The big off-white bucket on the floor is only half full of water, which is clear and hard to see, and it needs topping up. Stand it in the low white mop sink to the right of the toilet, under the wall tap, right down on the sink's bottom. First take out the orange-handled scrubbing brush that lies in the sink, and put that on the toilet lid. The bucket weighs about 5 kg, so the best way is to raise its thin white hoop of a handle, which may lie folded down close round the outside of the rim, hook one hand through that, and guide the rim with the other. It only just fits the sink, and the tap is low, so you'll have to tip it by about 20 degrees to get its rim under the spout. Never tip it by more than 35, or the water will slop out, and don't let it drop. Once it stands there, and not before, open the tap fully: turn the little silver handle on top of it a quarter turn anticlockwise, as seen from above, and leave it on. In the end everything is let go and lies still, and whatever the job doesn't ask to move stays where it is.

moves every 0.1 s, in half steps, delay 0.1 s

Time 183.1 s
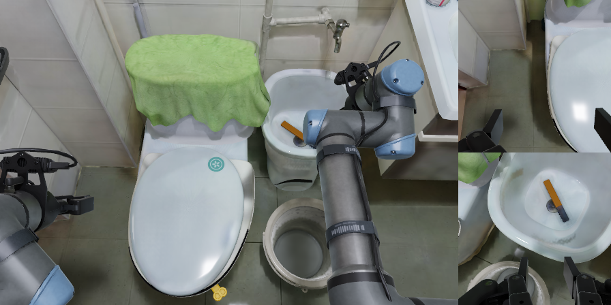C562 R576716397487595528590500543038 L411677322499588548600503497087

R519608607488474495500
R518616599488474495500
R513628581486474495500
R511634571486474495500
R508640561486474493500
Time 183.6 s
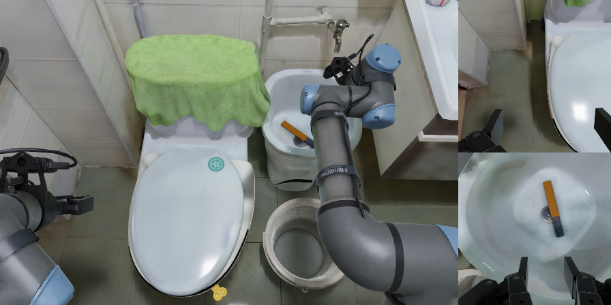C562 R580742418486598516579502561038 L411677322499588548600503497087

R506640559486476493500
R505638550486478493500
R505638546486482495500
R504636538488486495500
R504634534490490495500
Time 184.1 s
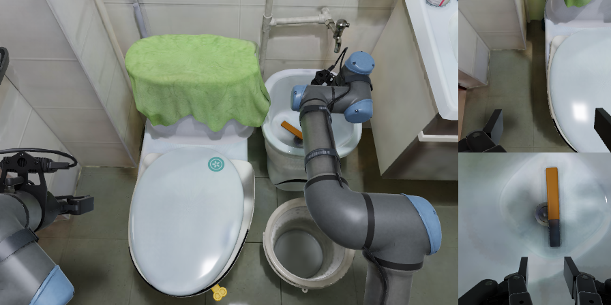C562 R581774430488599504569505572038 L411677322499588548600503497087

R502630526490494495500
R503630520490496497500
R503618516492498497500
R503606514494500498500
R501574510
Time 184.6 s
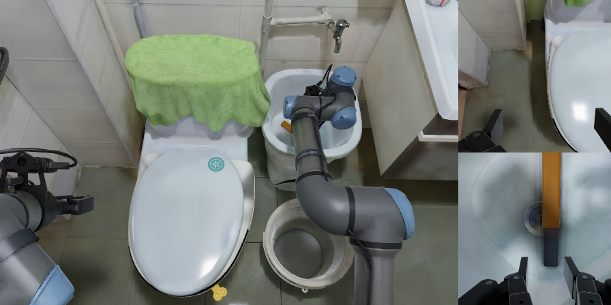C562 R582801435491600498567508574038 L411677322499588548600503497087

R500550506496500500500
R500522502
R500512502
R498504500
hold
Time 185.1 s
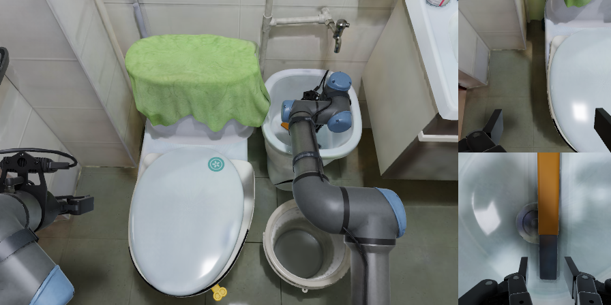C562 R582807436491600496567509574038 L411677322499588548600503497087

hold
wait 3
R502528498
R504554500
R506566500
R506558500
